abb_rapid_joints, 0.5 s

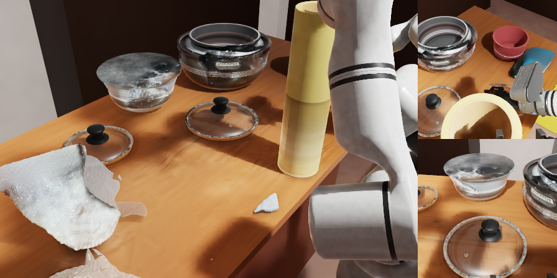R joints 15 84 -50 -120 -115 -93 182, 430 -315 160, 78 22 -58, 27 -96 0, 62. L joints -150 -78 112 33 91 100 -209, 273 -203 408, 43 -48 -76, -75 -66 0, 44. Camera -81 572 630, 57 -61 -55, -73 -68 0
T_ROB_R: MoveAbsJ [15.2,84.2,-50.3,-119.8,-114.8,-93.4,181.9], vmax, fine, tool0;
T_ROB_R: g_MoveTo 62.0;
T_ROB_L: MoveAbsJ [-150.0,-78.3,111.5,32.6,90.9,99.6,-208.5], vmax, fine, tool0;
T_ROB_L: g_MoveTo 44.5;

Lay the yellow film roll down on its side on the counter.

T_ROB_L: MoveAbsJ [-146.9,-80.5,112.0,36.5,91.5,96.6,-210.6], vmax, fine, tool0;
T_ROB_L: g_MoveTo 45.3;
